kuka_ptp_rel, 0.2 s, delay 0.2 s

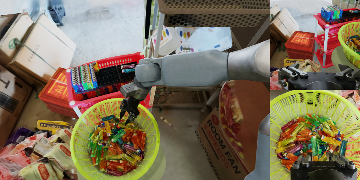R joints -112 -70 73 93 74 -11 -48, 440 27 666, -12 40 -91, 95 31 1, 37. L joints 132 -51 -112 -123 -54 33 48, 298 456 720, 76 -29 -59, -37 -93 -2, 104. Camera 132 71 1378, 53 -17 -83, -31 -95 0

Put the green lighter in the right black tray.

R: PTP_REL {A1 -0.53, A2 -0.24, A3 -0.04, A4 0.13, A5 -0.54, A6 0.22, A7 0.78}
